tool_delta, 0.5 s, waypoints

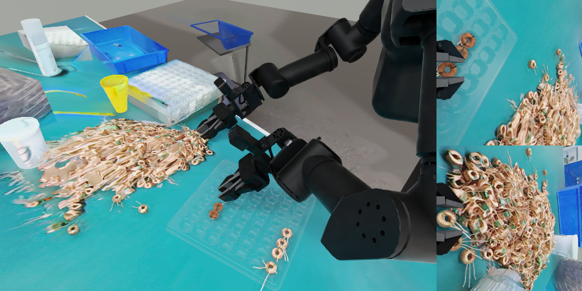R -53 571 779, -78 50 -37, -43 0 90, 31. L 19 555 497, -70 71 -5, -6 1 100, 20. Camera 590, 0 63 78, 100 0 0

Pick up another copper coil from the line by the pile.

R500499500499499500476 L500501500500500499512
